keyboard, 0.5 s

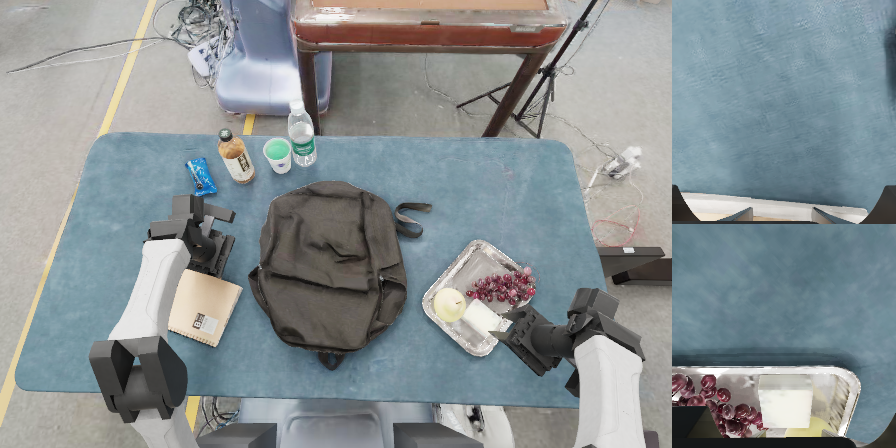R 348 808 106, -16 98 12, -68 -2 -73, 48. L -317 853 236, 0 99 16, 96 5 -26, 50. Camera 885, -1 92 39, 100 1 0

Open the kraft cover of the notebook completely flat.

R> x1 L> a6 r16 s16 i2 e4 j9 x1
